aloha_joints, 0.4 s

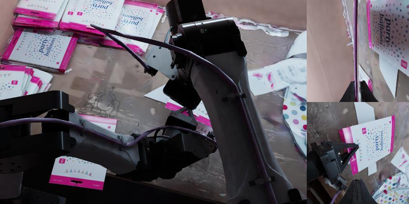R joints 27 84 90 -80 5 -46, 270 -113 256, 28 3 -96, 91 -32 25, 0. L joints -67 112 53 22 -55 65, 296 -116 108, 93 -10 -35, -33 15 -93, 5. Camera -78 -127 833, 46 12 -88, 25 -97 0
[-1.172, 1.947, 0.931, 0.375, -0.959, 1.131, 0.05, 0.463, 1.462, 1.563, -1.401, 0.095, -0.795, 0.00]

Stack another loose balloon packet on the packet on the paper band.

[-1.149, 1.981, 0.970, 0.451, -0.879, 1.151, 0.00, 0.454, 1.387, 1.534, -1.386, 0.119, -0.827, 0.00]
